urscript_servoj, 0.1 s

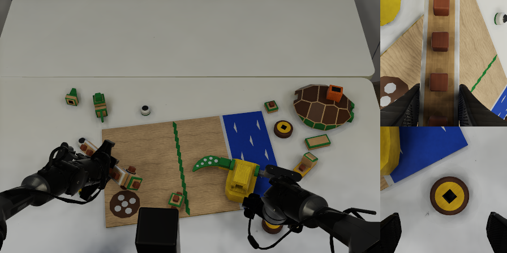R joints 35 83 -38 -16 42 62, 223 -197 82, 26 -6 -96, -27 -96 -2, 77. L joints -21 81 -36 1 11 -85, 315 192 110, 57 -22 -79, 70 -38 61, 31. Camera -239 -34 1082, 58 3 -82, 6 -100 0
servoj([0.6158, 1.4481, -0.6625, -0.2776, 0.7350, 1.0887]) # right
rq_move(59) # right
servoj([-0.3689, 1.4137, -0.6205, 0.0221, 0.1833, -1.4774]) # left
rq_move(175) # left

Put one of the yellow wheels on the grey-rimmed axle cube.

servoj([0.5974, 1.4726, -0.6401, -0.2983, 0.7084, 1.1079]) # right
rq_move(56) # right
servoj([-0.3686, 1.4182, -0.6288, 0.0154, 0.1839, -1.4758]) # left
rq_move(255) # left
